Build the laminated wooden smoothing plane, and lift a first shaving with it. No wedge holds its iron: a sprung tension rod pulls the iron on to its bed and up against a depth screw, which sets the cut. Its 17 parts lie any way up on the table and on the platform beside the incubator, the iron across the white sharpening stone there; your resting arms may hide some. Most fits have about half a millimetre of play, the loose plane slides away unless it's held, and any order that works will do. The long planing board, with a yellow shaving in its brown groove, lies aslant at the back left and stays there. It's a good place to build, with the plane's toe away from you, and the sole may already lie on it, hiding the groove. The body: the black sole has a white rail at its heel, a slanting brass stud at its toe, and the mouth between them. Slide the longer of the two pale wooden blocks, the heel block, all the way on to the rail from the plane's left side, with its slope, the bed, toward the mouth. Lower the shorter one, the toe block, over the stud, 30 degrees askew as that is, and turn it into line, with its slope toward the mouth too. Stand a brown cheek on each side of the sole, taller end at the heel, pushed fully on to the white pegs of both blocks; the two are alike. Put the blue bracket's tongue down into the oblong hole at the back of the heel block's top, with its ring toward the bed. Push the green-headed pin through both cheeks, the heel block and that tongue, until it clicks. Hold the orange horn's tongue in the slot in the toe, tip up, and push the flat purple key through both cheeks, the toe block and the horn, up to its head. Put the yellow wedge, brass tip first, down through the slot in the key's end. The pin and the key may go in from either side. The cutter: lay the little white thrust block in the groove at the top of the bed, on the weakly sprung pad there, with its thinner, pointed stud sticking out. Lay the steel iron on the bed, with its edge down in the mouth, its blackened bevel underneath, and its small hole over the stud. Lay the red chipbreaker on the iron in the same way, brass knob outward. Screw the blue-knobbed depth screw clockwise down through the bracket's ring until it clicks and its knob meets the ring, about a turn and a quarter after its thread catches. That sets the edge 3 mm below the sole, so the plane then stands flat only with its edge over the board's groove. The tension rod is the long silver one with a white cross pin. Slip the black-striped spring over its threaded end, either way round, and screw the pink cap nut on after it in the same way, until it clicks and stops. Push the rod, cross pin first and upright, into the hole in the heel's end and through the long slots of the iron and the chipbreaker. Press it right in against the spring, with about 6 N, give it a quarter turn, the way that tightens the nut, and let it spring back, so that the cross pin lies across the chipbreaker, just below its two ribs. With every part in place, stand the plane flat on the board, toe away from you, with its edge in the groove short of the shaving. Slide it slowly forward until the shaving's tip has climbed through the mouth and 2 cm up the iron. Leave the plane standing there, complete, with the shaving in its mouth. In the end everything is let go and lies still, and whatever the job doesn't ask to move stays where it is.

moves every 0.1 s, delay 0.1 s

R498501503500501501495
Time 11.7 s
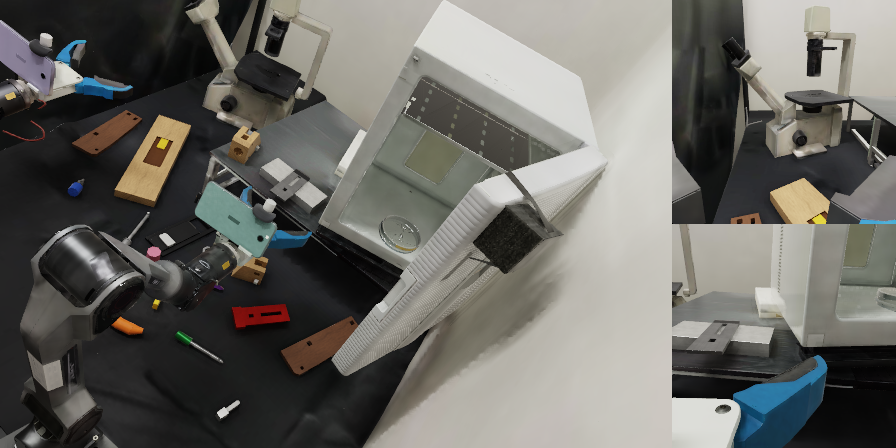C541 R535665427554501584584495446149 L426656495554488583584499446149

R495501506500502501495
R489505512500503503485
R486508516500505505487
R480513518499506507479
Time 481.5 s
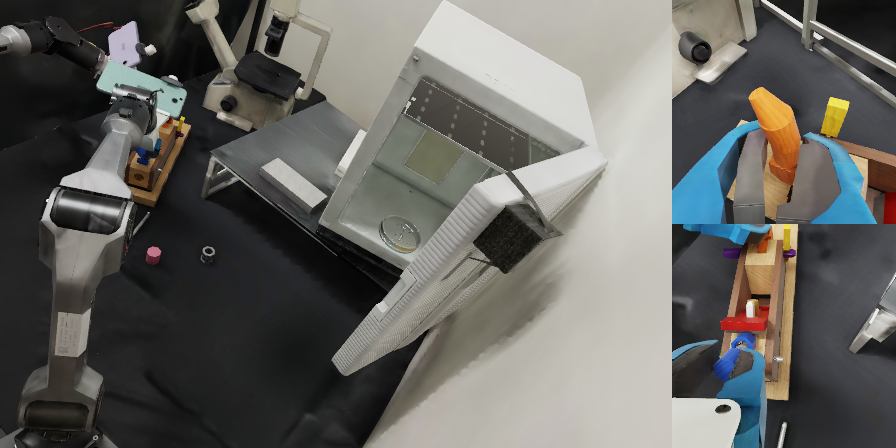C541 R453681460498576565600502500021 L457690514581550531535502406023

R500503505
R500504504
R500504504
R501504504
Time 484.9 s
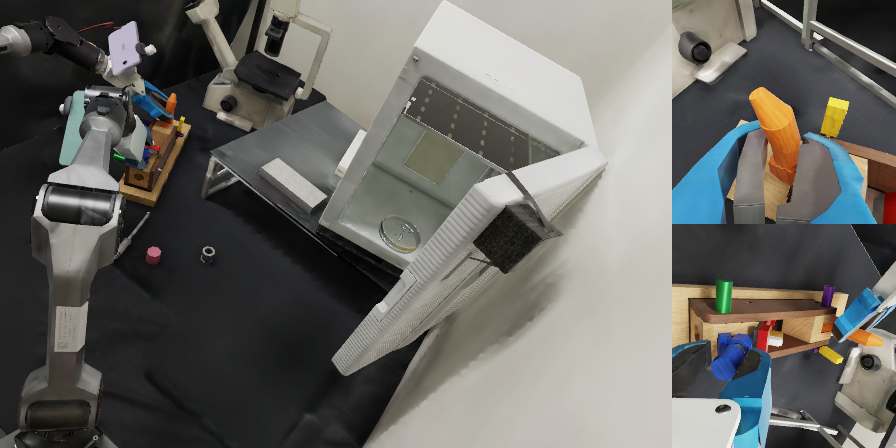C541 R453686461501577564467440573036 L457690514581550531535502406023

R501496502500447451500
R501495502500447451500
R500496502500447451500
R500496502501447451500
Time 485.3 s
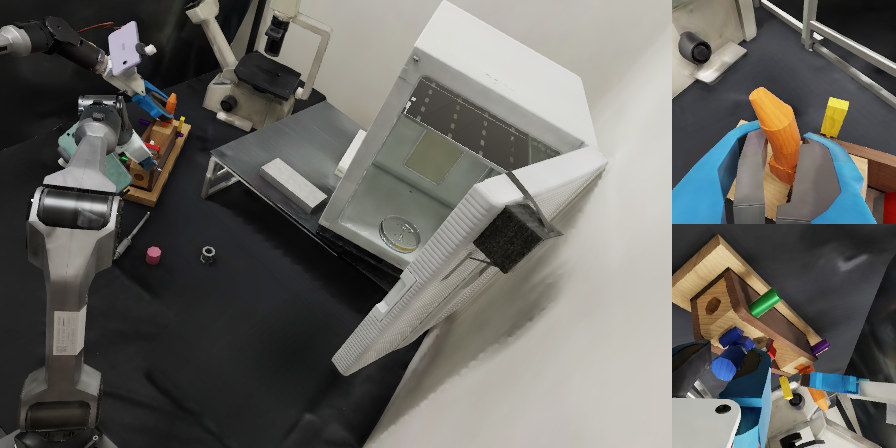C541 R453686461501577564410473535036 L457690514581550531535502406023

R500496502501447451500
R500496502500447452500
R502495503500447452500
R504495503500448452500
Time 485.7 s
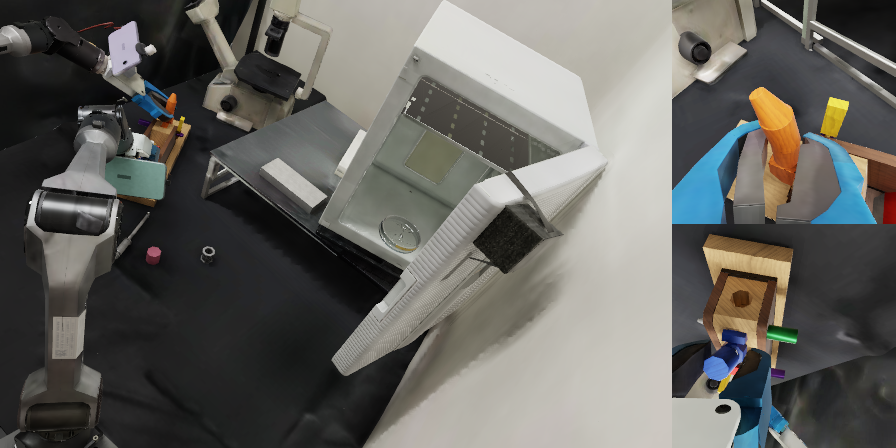C541 R452686461501577564406523474036 L457690514581550531535502406023

R503496502500448452500
R502497501500448453500
R501498501500448453500
R501498500500449454500
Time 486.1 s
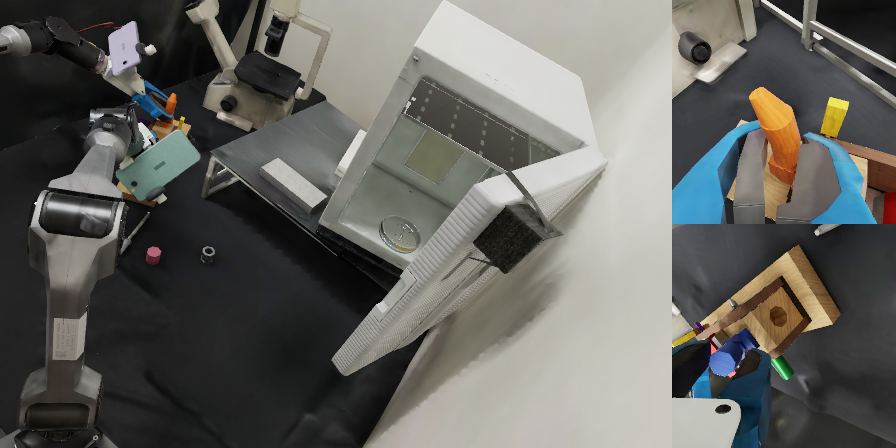C541 R453685461502577564459559430036 L457690514581550531535502406023

R501497501500449454500
R501495503500448454500
R501496503500448454500
R502501501499449453500
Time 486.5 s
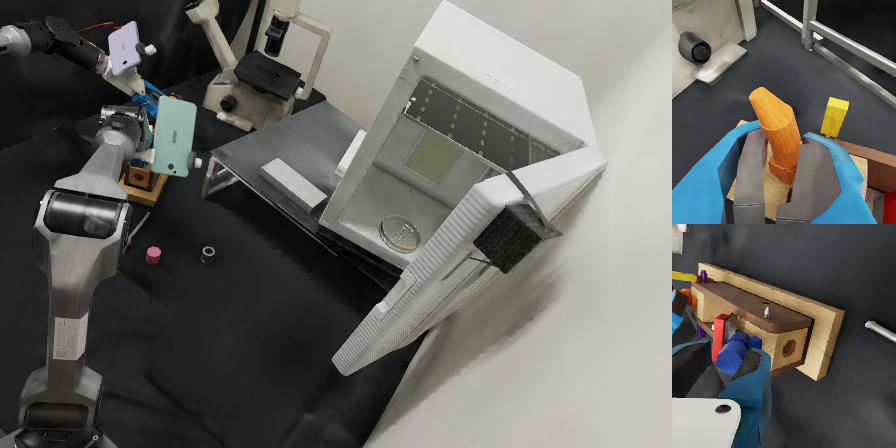C541 R452683462501575566536561429036 L457690514581550531535502406023

R502504499498466468474
R503505498498483484474
R503505499498496496486
R503505499498500499488
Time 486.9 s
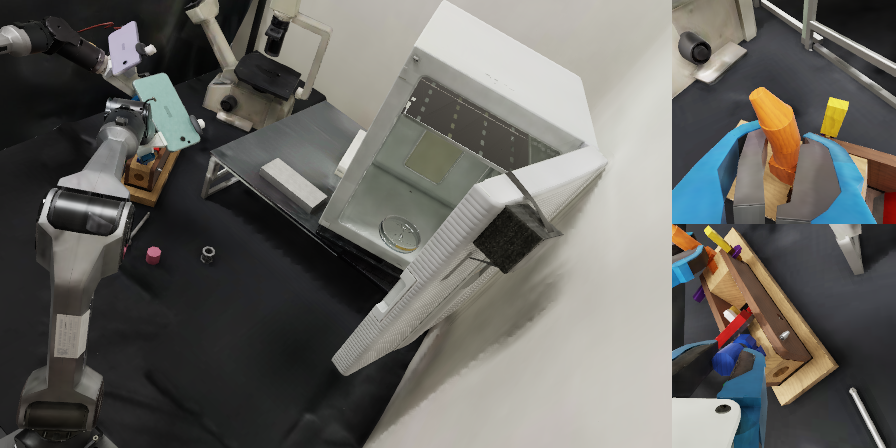C541 R452683462501575566570547446022 L457690514581550531535502406023

R503504499498501500488
R503505499498501500488
R503504499
R503504499
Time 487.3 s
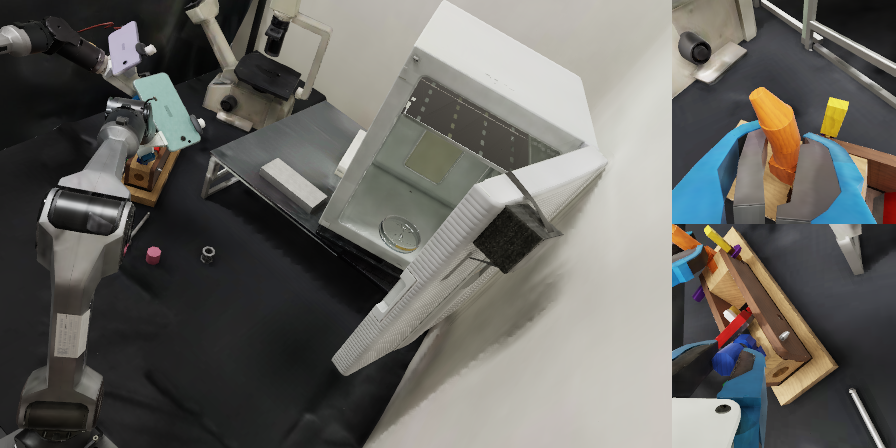C541 R452683462501575566570546445022 L457690514581550531535502406023

R502504499
R502504499
R502504499
R502503499
R502503499
R502503499
R502503499
R502503499
R502503499
R501503499
R501503499
R501502499
R501502499
R501502499
R501502499
R501502499
R501502499
R501502499
R501502499
R501502499
R501502499
R501502499
hold
R501502499
R501502498
R501502497
R502502497
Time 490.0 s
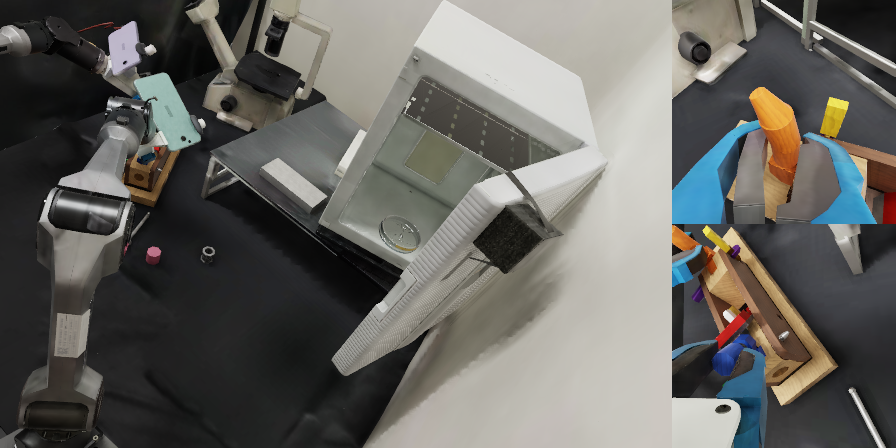C541 R452683462501576566569547445022 L457690514581550531535502406023

R502502497499517515490
R502503497499534530490
R501502497500547542490
R500503496500551545490
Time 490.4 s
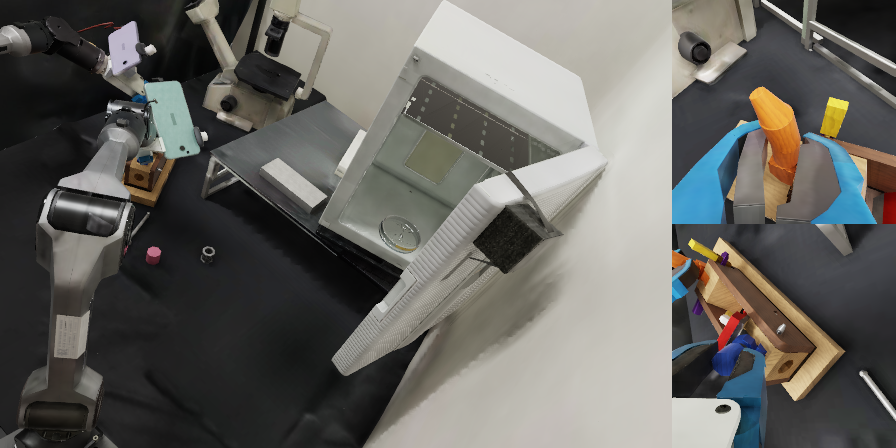C541 R453683462501575566537561429022 L457690514581550531535502406023

R499503496500551545490
R499502496500550545490
R498502496500550546490
R497501497500551546490
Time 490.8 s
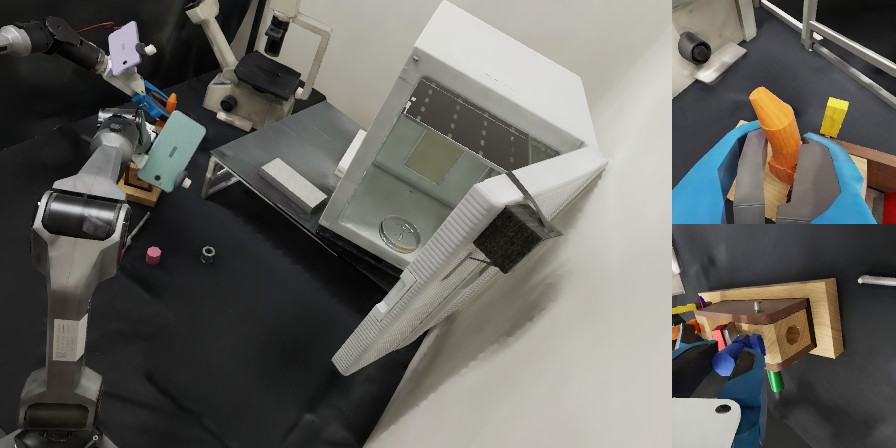C541 R454684462502576565460560431022 L457690514581550531535502406023

R497501497500551546490
R496500497501551546490
R495499497501551546490
R494499498501553548490
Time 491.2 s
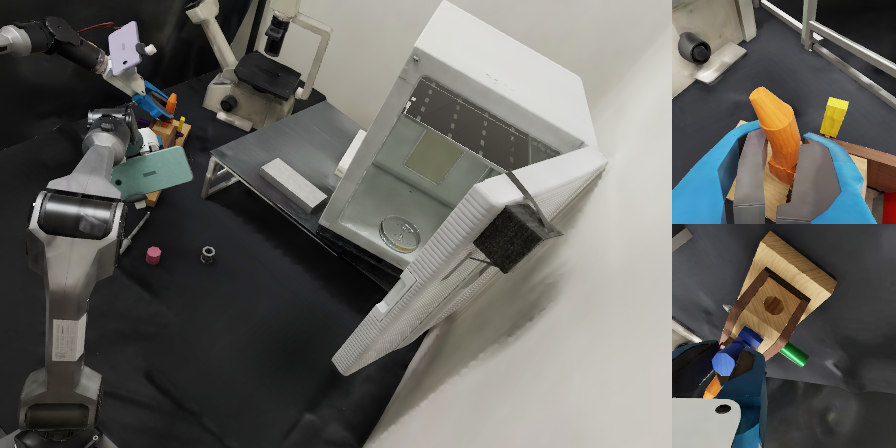C541 R455684461503576565408527472022 L457690514581550531535502406023

R494498499501552548490
R493498499502552548490
R493497500502553548490
R492497500502553549490
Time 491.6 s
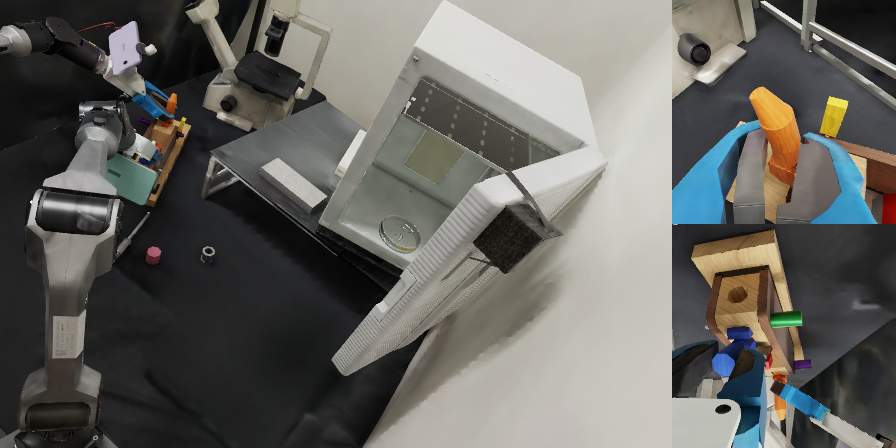C541 R455684461503577564407478531022 L458690514581550531535502406023

R492497500503553549490
R493497501503553549490
R494496501503553548490
R495496501502553548490
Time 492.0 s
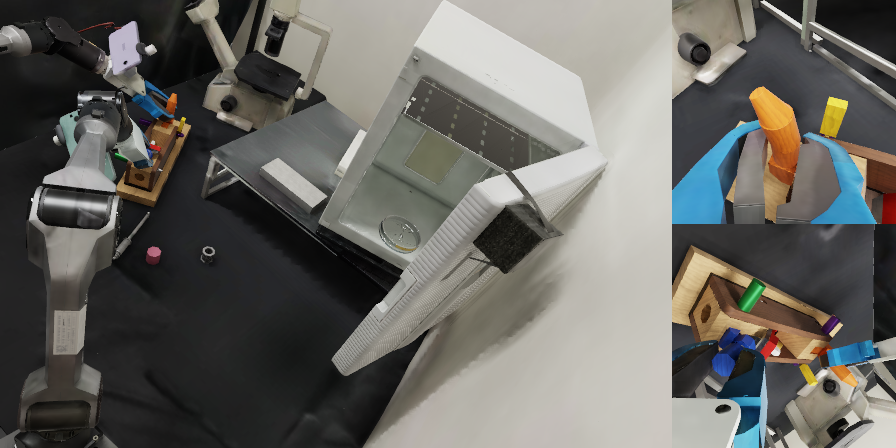C541 R453685461502577564462441572022 L457690514581550531535502406023

R498495501502553548490
R499495501502553548490
R500495501503553548490
R500495501502553547490
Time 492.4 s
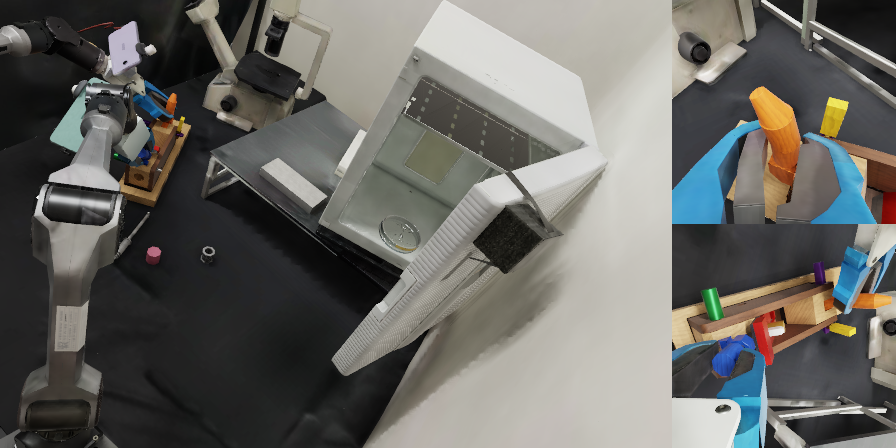C541 R453685461501577564540440570022 L457690514581550531535502406023

R501495501502553546490
R501496501501553547490
R501496501502553547490
R502496500502553547490
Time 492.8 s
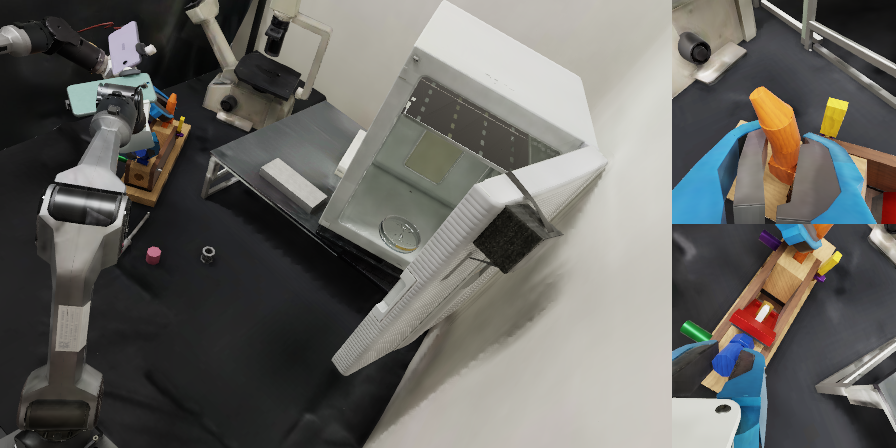C541 R452685461501576564593475528022 L457690514581550531535502406023

R502497500502553547490
R502497499501553548490
R502497499500536532490
R502498498500520517490
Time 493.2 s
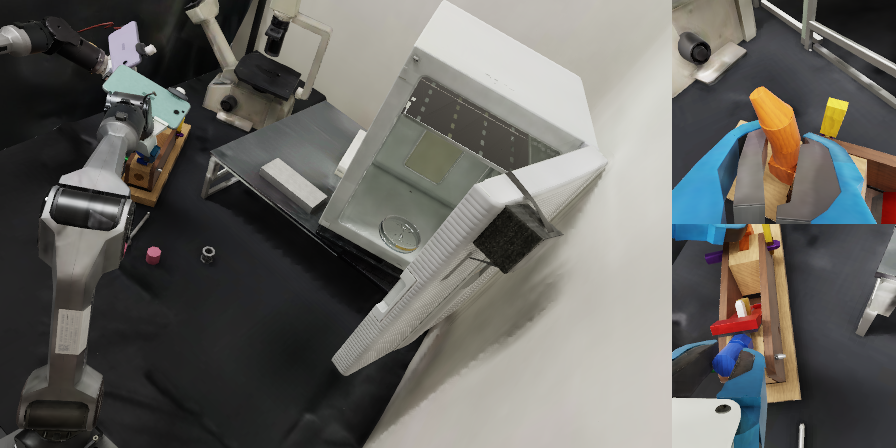C541 R452685462501576565593523471022 L457690514581550531535502406023

R501497497500506505490
R501498497
R500500500
hold
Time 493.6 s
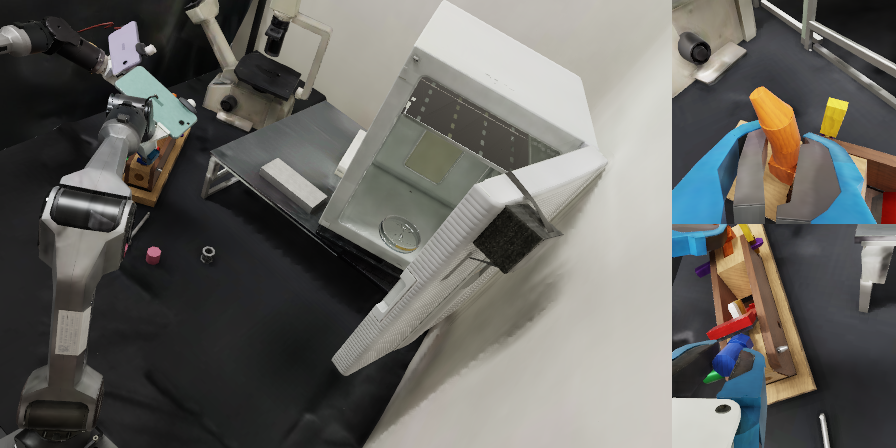C541 R452685462501576565591527467022 L457690514581550531535502406023

hold
hold
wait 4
R500500500500499500516
R500500500500499500516
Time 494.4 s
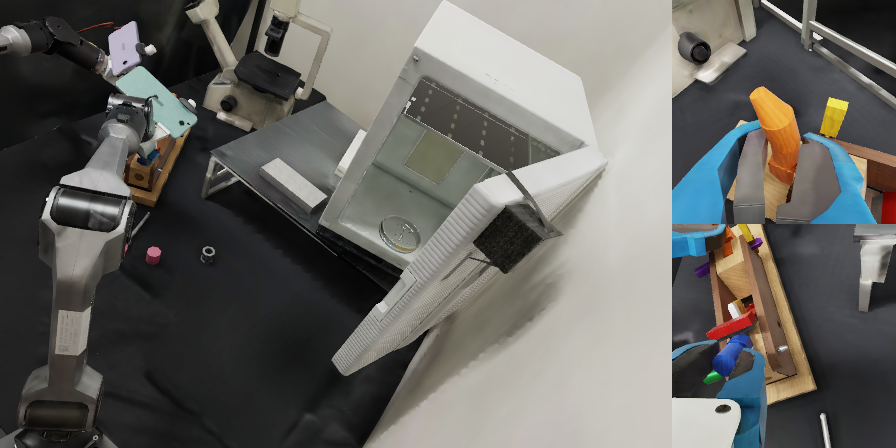C541 R453685462502576565590527466025 L457690514581550531535502406023

R499499500500499500510
R494491504503499500500
R494491504503499501500
R494491504503499501500
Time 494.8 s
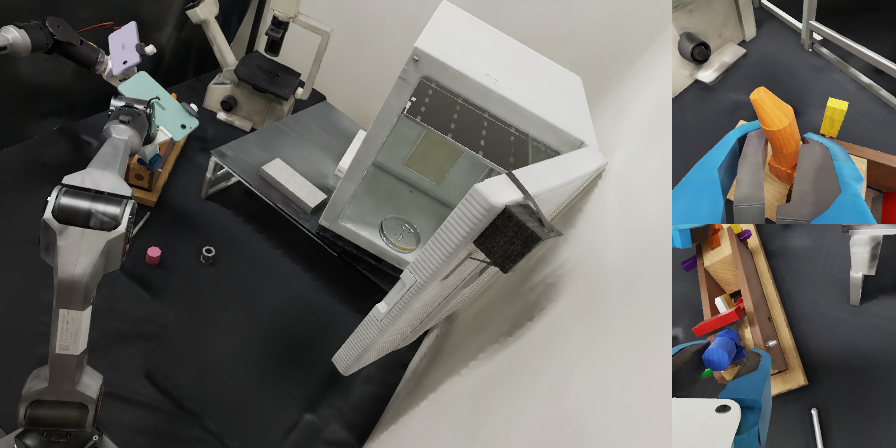C541 R454687461503578562590525465036 L457690514581550531535502406023

R496493505503499501500
R497494506
R497494505502483486500
R497494505501466471500
R496495504501453460500
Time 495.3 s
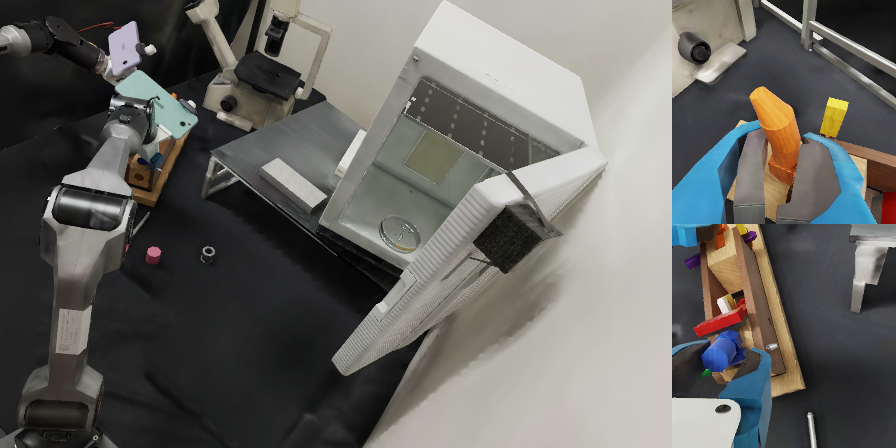C541 R455687462503577563597513479036 L457690514581550531535502406023

R496496502500449456500
R496497501499448455500
R496498501499448455500
R496497502499447454500
